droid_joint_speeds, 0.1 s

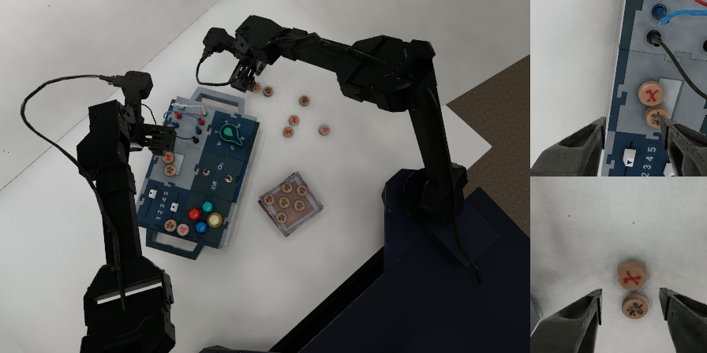R joints 7 39 -6 0 58 -15, 476 -219 50, -2 1 -100, 40 -92 -2, 42. L joints -25 36 -22 -1 76 24, 465 80 154, -2 0 -100, -75 -66 1, 41. Camera 163 16 904, 13 -11 -99, -66 -75 0

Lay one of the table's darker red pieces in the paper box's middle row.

[0.01, 0.01, 0.00, 0.00, 0.00, -0.02, 0.41, -0.02, 0.02, 0.00, 0.04, 0.01, 0.00, 0.40]
